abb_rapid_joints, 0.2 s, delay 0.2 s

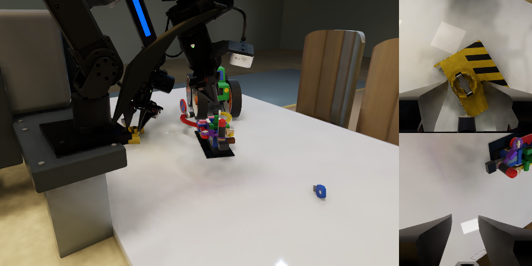R joints -7 65 30 -27 -3 39, 250 -273 223, 42 1 -91, 65 69 31, 31. L joints -17 138 70 -42 20 -37, 230 113 40, -46 -20 -86, -40 92 0, 48. Camera -146 -737 383, 56 74 -37, 79 -61 0
T_ROB_R: MoveAbsJ [-6.7,65.0,29.6,-27.5,-2.9,39.2], vmax, fine, tool0;
T_ROB_R: g_MoveTo 31.1;
T_ROB_L: MoveAbsJ [-17.5,138.2,69.5,-41.9,20.2,-37.5], vmax, fine, tool0;
T_ROB_L: g_MoveTo 47.6;

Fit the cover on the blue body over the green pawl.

T_ROB_R: g_MoveTo 31.5;
T_ROB_L: MoveAbsJ [-17.5,138.5,69.8,-42.0,20.2,-37.8], vmax, fine, tool0;
T_ROB_L: g_MoveTo 21.2;
